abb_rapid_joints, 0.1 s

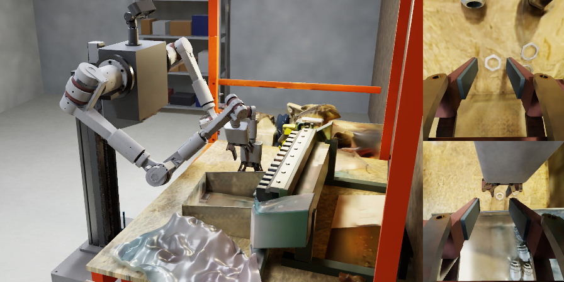R joints 145 -91 -110 -80 51 115 -48, 469 -22 172, -1 50 -87, 100 3 0, 42. L joints -121 -104 142 -82 -18 111 -150, 488 50 26, 0 -1 -100, 100 3 0, 42. Camera 945 -1676 869, -32 88 -34, 94 34 0
T_ROB_R: MoveAbsJ [145.1,-91.0,-110.1,-80.2,51.0,114.6,-48.0], vmax, fine, tool0;
T_ROB_R: g_MoveTo 42.2;
T_ROB_L: MoveAbsJ [-121.0,-104.1,142.5,-82.0,-17.9,110.7,-150.1], vmax, fine, tool0;
T_ROB_L: g_MoveTo 41.5;

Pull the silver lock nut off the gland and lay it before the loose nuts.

T_ROB_R: g_MoveTo 42.9;
T_ROB_L: MoveAbsJ [-121.5,-104.1,141.8,-83.6,-18.4,112.4,-150.4], vmax, fine, tool0;
T_ROB_L: g_MoveTo 41.8;
